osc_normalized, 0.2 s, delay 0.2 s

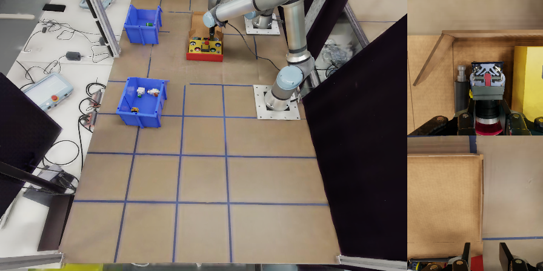R 304 -388 124, 1 51 -86, -100 3 0, 35. L 385 -145 31, 0 0 -100, 3 100 0, 29. Camera 465 1133 1020, -3 -46 -89, -100 -1 3

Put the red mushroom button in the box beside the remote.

[0.000, 0.000, 0.000, 0.000, 0.000, 0.000, 0.18, -0.001, -0.001, -0.002, 0.000, 0.000, 0.000, -0.01]
